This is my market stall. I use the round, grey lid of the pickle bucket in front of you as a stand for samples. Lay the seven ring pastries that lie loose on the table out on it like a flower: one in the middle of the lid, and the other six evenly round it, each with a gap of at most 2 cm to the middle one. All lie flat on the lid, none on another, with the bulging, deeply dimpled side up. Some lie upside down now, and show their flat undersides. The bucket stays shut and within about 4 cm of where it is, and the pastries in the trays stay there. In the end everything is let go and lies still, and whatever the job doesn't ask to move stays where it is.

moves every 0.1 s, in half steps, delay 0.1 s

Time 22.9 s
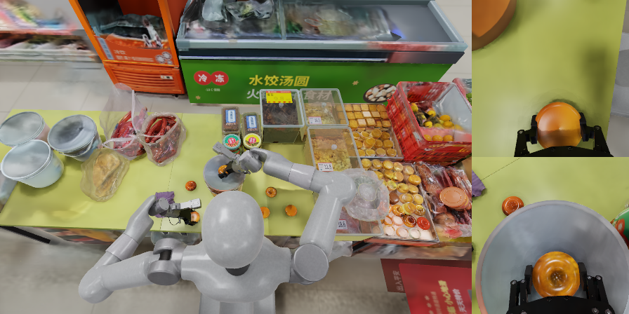C559 R480778397452582529552500585059e583710342 L441821350548587512523500403052e377746272

R498478500498500504500 L502470500506500494490
R498478498494500508500 L504472502511500489490
R500478498487500515511 L506474502511498489490
R500476500483498519511e512492493 L508474502511498489490
R502480500481498519508e512494495 L510474503513498489490
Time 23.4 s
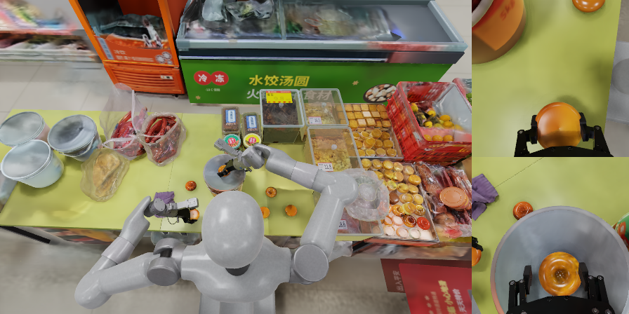C559 R479773396445580523551510586065e585709341 L442814351554582518524505403052e377744268

R502478500481498519500 L510474505513498489490
R500478498479500521500 L512474505511498487490
R500482496479500521500 L512474507511498487490
R500484492479498519500 L512474507511498489490
R500484492479498519500 L512474507511498489490
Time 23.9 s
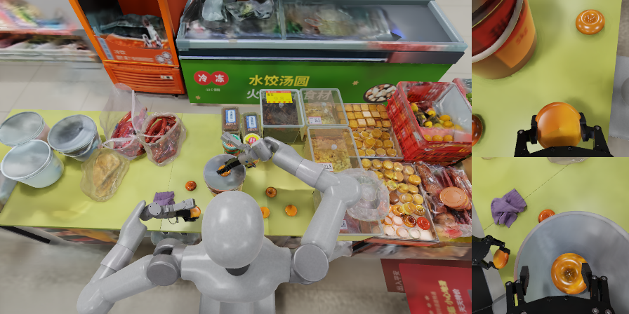C559 R479767394431572507544535583070e587710340 L445807352562573527526513404052e380745261

R500484492479498521500 L512472507513498489490
R501486490479500521500 L512472507513498487490
R501486490479500519500 L512474507511498487490
R499486488479498519500 L512474509511498489490
R499486488479498521500 L512474509513498489490
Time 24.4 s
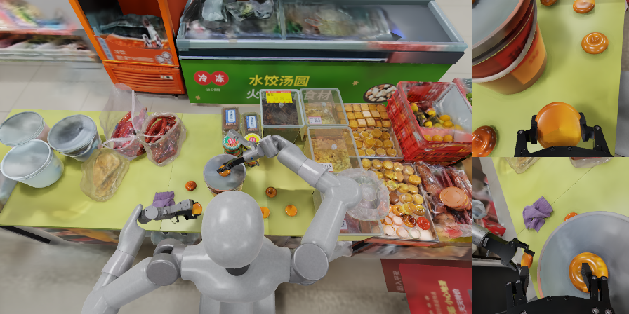C559 R478762392419558493535557575070e588714340 L448800354569563535529520406052e383748255

R499488486479498521500 L514474507513498487490
R501488486479498521500 L514474507511498487490
R499488486479498519500 L512472509511498489490
R499490486479498519500 L512472509513498489490
R499488486479498521500 L512472509513498487490
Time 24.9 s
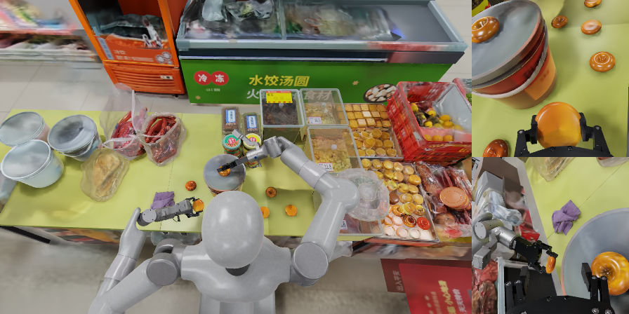C559 R478758388410540482521575563070e589718339 L451793356575552542532527409052e387751252

R499488484479498521500 L514474509511498487490
R497490484479498519500e496512502 L512474509511496489490
R497490484479498519500e494512502 L512474509513498489490
R499492486481498517500 L512476507511498489490
R499496490487498511500 L508484506506498492490
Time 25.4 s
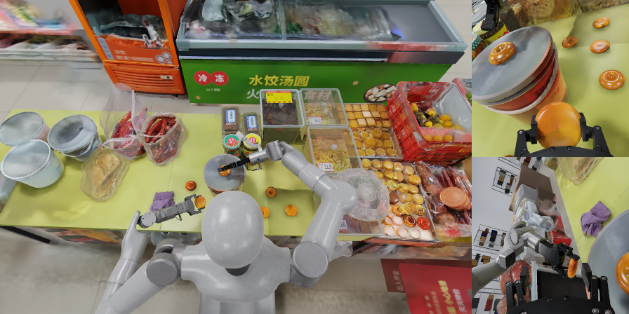C559 R477754384405519475505587549070e588722339 L454787358579539548537533413052e390754249

R499498490487498511500 L508484506506500492490
R499492490485498513500 L510480507508500492490
R499494490485498513500 L508482506508498492490
R498496492492498508500 L506488504506498494490
R498498492492498508500 L506490504504500494490
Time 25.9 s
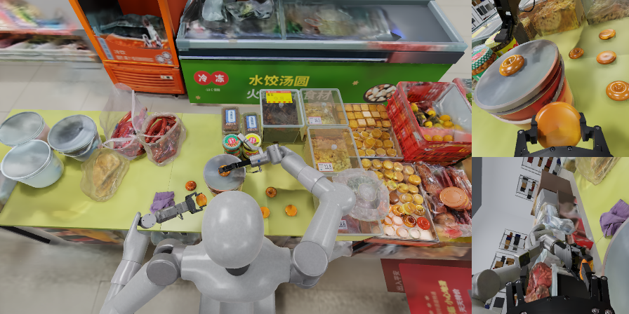C559 R477752382404507472495592539070e588726339 L456783360580531551540536416052e392756248

R498494492491498510500 L506488504504500494490
R498496492489500509500 L506486504504498494490
R498494494490500507500 L506486504506498494490
R498498492492498508500e498502502 L508488502506500494490
R498496494494498508500 L506490504
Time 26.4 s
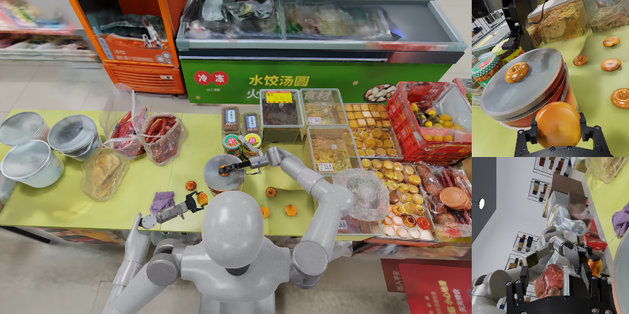C559 R477750380404498471488594532070e587728339 L457780360581525553542538417052e394758248

R498498494496500504500 L504492504502500496490
R498494496496500506500 L504490504504500496490
R500498494494498506500 L504492502504498496490
R500498496494500506500 L502492502
R498498496496500504500 L504494500502500496490
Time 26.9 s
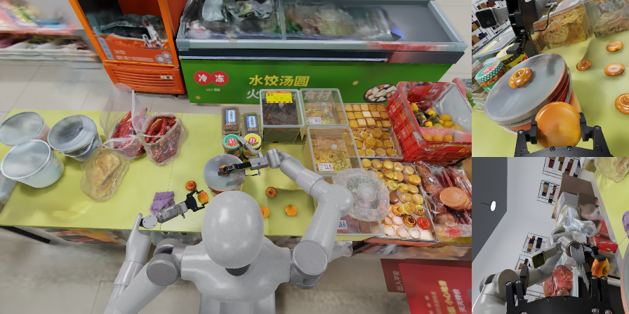C559 R477749379405492470484595527070e587729339 L458779361581522554543539419052e394759248

R498498496496498504500 L504494502
R500498496496498506500 L504492504502500496490
R498500496 L502492502
R498500496496500504500 L502494502504498496490
R498498496 L502492502
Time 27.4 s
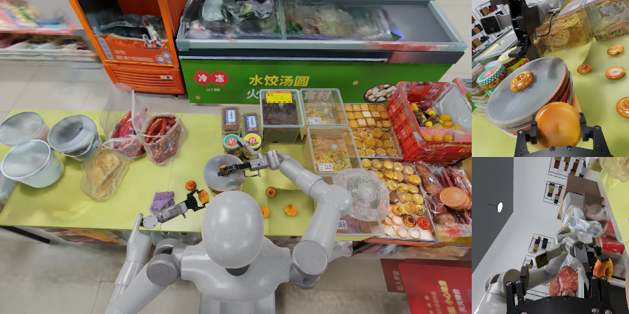C559 R477749379405488470481595525070e586730339 L459777362582519554544540419052e395759248

R498498494496500504500 L504494502502500496490e498498502
R500496496496500504500 L504494502
R500500496496500504500 L502494502502500498490
L502494502
L502496502
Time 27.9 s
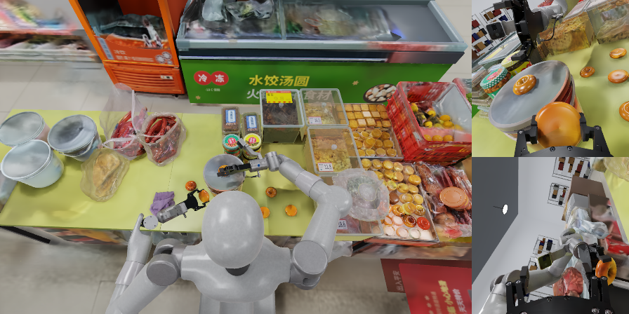C559 R477748378406485471478595522070e586731339 L460776362582517555545540420052e395760248

hold
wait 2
L506488508506498494490e508510502
L521462525523496479490e529534512
L538432542538492464490e553562525
L551404545549492453490e570576540
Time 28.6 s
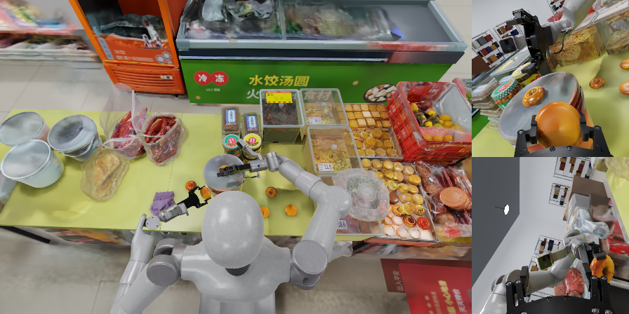C559 R477748378406484471478595521070e586731338 L463770366582501558551545427052e399764250

L560388536551496449490e575574553
L555398521543498454490e567560554
L535430510528500470490e546536539
L516472503511500489490e519514517
L502496502
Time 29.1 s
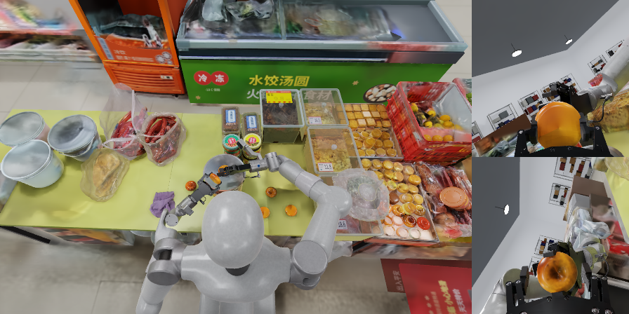C559 R477748378406484471478595521070e586731338 L474748372572454552570546445052e414778260

hold
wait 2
R492500494
R483500485
R481502479
R483504479
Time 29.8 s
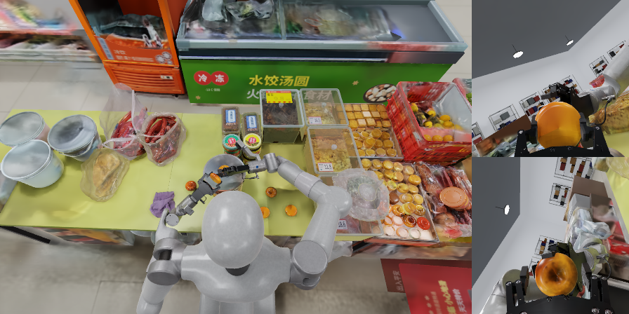C559 R475748376406484471477595521070e587731338 L474748372572454552570546445052e414778260

R485504481
R485502481
R493502490500500500460
R498502496500498500460
R500502500500500498460
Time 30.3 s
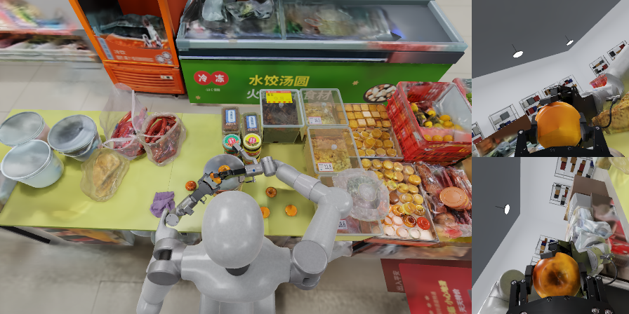C559 R471748372406484470477595521055e587732338 L474748372572454552570546445052e414778260

R500500502500500500460
R502500500500500500460
R502500500500500500460
R500500500 L500500500500500500519
R500500502 L500500500500500500519
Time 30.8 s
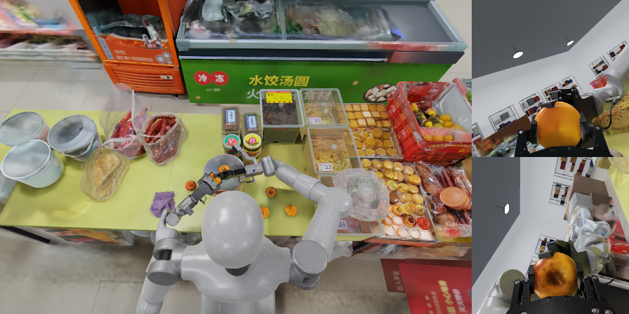C559 R471749372406484470477595521051e587732338 L474748372572453552570546445053e414778260

L500500500500500500516
hold
hold
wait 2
R500500500 L496500496
R502500500 L494500492
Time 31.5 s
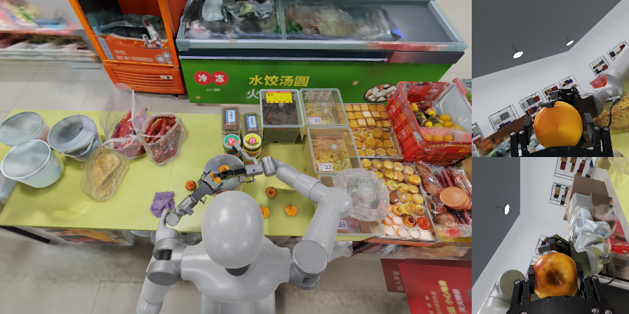C559 R471749372406484471477595521051e587732338 L474748372572454552570546445069e414778260

R504500502 L489500483
R504500506 L483500479
R506500508 L481506481494500504500
R508498508 L481510485488500507500
R508498508 L481516489487498509500
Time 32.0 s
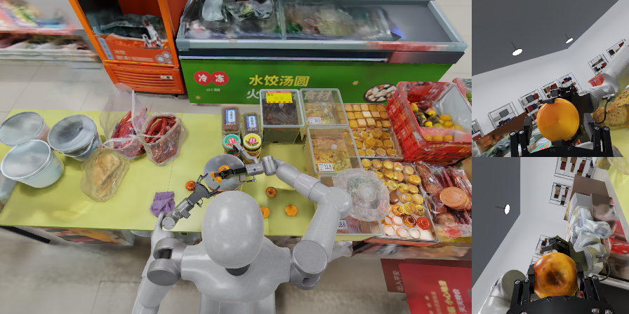C559 R472749373406484470477595521051e587732338 L470749368572456554569545444069e411775256

R507500510 L480518493487498509500
R507500510504500496490 L480520495487500509500
R506500508506500494490 L480520497488500507500
R506500508509502490490 L482522501488498507500
R508504508511502489490 L484522501487498509500
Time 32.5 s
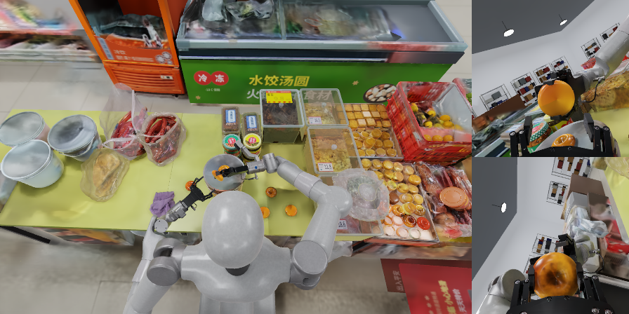C559 R474749375405488470480595524051e587731338 L465754367574469559567544440069e405769251

R510500507513502489490 L484520501487500509500
R508502506513502489490 L484520501488500507500
R508502508513502489490 L484522503488498507500
R506504508513502489490 L484522505488498507500
R506504506513502489490 L486522505488500507500
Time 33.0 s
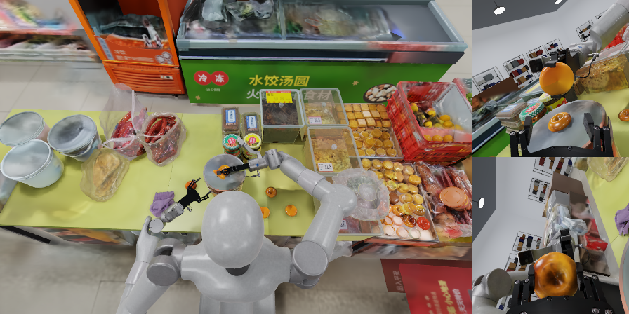C559 R476750377404501471490594534051e589726338 L460760368575482563564541436069e401765249

R508504504513502487490 L486522505487500509500
R508504504513500487490 L486522507487498509500
R506504506513500489490 L486520507488498507500
R506506506513502489490 L486520507488500507500
R506506504513502489490 L488522507488500507500
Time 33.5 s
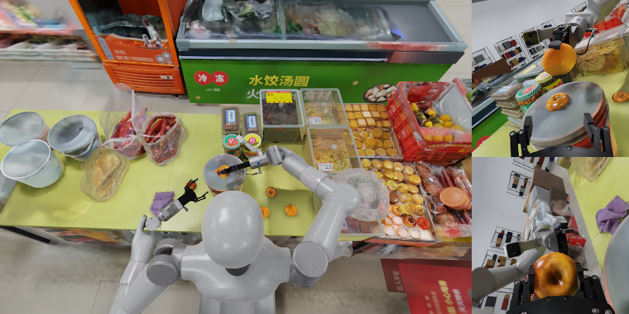C559 R477752379405514473501590544051e591722338 L456766370575495566562538432069e397762249

R506504504513502489490 L487524509488498507500
R504506504513502489490 L485522509488498507500
R506506504513502489490 L485522509487498509500
R506508502513502489490 L487522509487500509500
R504508502513502489490 L489522509488500507500
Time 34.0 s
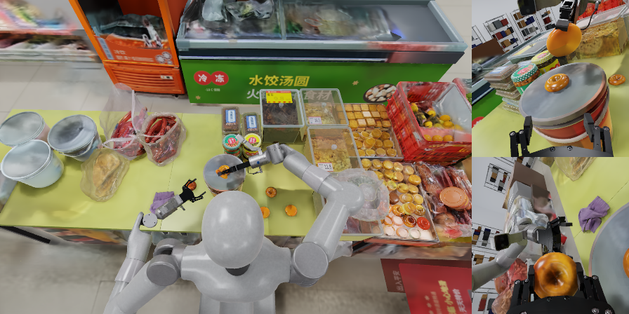C559 R478754380407527477511584553051e592718337 L453772373574509567560535428069e393759251

R504508502513500489490 L487520511490498507500
R504506502513500489490 L487520511490498507500
R502506502513502489490 L487520513487498509500
R502508502513502489490 L487520513487500509500
R504508502513502489490 L489518513490500507500
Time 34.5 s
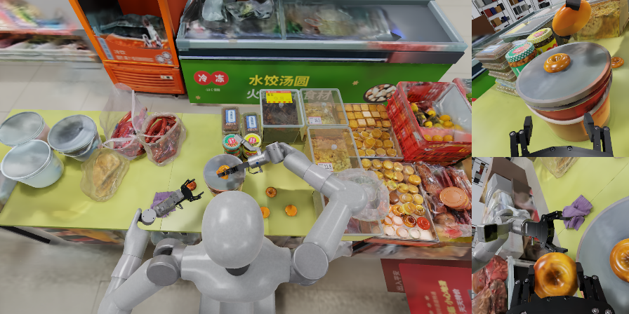C559 R478757380410539481520576562051e594715336 L449779375572522566559531425069e390757254

R504508502513502489490 L489520513488498507500
R502506500513502489490 L491520512488498507500
R502508500513502489490 L491520512488500507500
R502506500513500489490 L489520513488500507500
R502508500513500489490 L489520513490500507500
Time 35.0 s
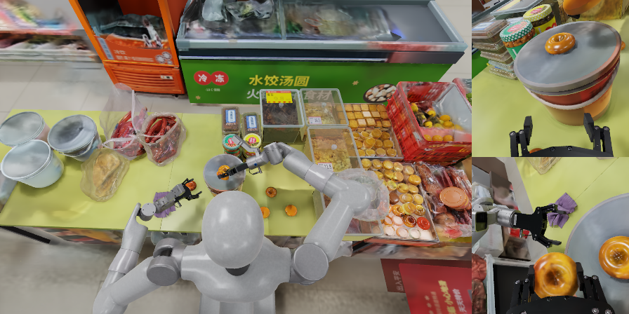C559 R479759381414550488529566569051e595712336 L446785378569535563558526423069e386755259

R500508500513502489490 L491520514488500507500
R502508498513502489490 L491520514488498507500
R502506498513502489490 L491518514490498507500
R500506500513502489490 L491520514488500507500
R500506498513500489490 L491520516488500507500
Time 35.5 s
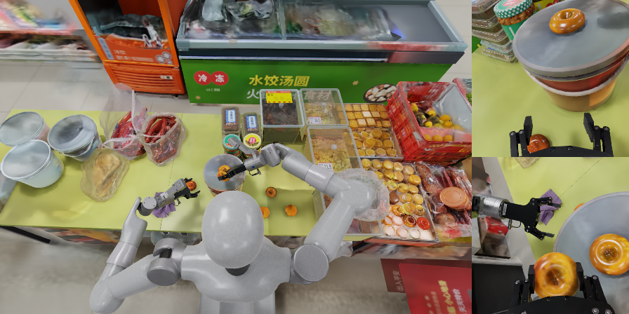C559 R479762381420560495537554575051e595710335 L443791382565547560557521421069e383753265

R500508498513500489490 L491520516488498507500
R498508498513500489490 L491520514488498507500
R498508498513500489490 L493518514490500507500
R498508498513502489490 L493520516489500509500
R498508496513502489490 L491520516487500509500
